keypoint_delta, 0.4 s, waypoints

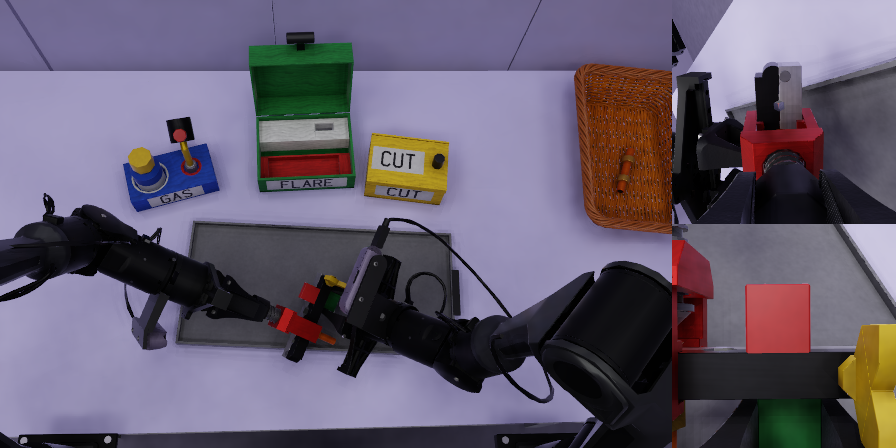R 23 804 226, -68 60 42, 38 -20 90, 26. L -83 754 200, 82 53 -21, -43 81 40, 28. Camera 855, 3 92 39, 100 -4 0

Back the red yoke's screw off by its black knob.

R499500500512499521492509475 L499504499514474490490519514
